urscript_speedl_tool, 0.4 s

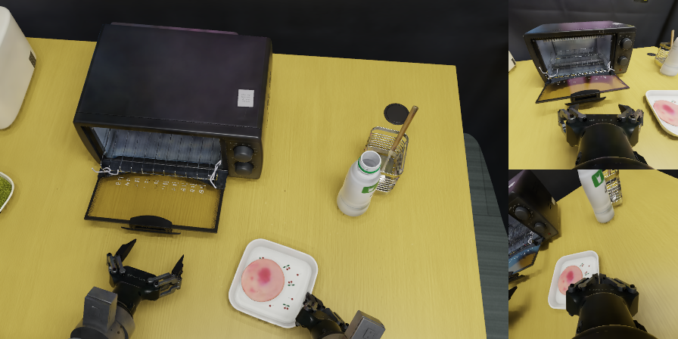R 104 974 227, -10 75 65, 86 39 -32, 4. L -178 937 308, 25 53 81, 95 2 -31, 95. Camera 995, 0 89 45, 100 0 0

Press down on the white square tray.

speedl(in_tool([0.000, 0.000, 0.000, 0.00, 0.00, 0.00]), a=5) # right
rq_move(255) # right
speedl(in_tool([-0.004, 0.118, -0.008, -0.74, -0.16, 0.58]), a=5) # left
rq_move(18) # left
